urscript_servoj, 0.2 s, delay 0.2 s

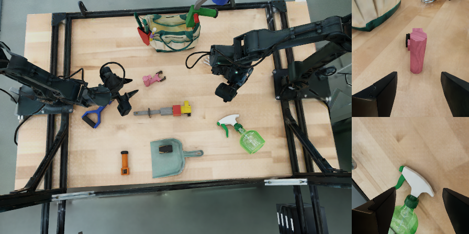R joints -3 83 56 -55 -27 37, -60 -192 114, -44 15 -89, 68 -59 -43, 49. L joints -15 78 11 30 -35 -24, 17 161 58, 38 -78 -50, -90 -44 0, 43. Camera -319 11 986, 22 -1 -98, -6 -100 -1
servoj([-0.0549, 1.4469, 0.9716, -0.9581, -0.4650, 0.6483]) # right
rq_move(99) # right
servoj([-0.2698, 1.3667, 0.1874, 0.5205, -0.6179, -0.4260]) # left
rq_move(116) # left

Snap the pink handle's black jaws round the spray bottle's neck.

servoj([0.1832, 1.7941, 1.1913, -1.1783, -0.5062, 1.1148]) # right
rq_move(93) # right
rq_move(114) # left
